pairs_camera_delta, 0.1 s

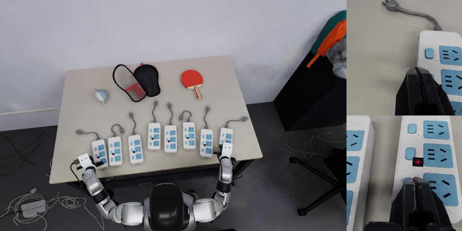R 278 185 1180, 13 -42 90, 99 12 -8, 0. L -442 222 1130, -35 -44 83, 91 -36 19, 0. Camera 1164, -1 -49 -87

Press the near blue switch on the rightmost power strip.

R: position x=-3 y=+13 z=+14 rotation rx=-0.5 ry=-0.8 rz=-0.2 | L: position x=+0 y=+0 z=+0
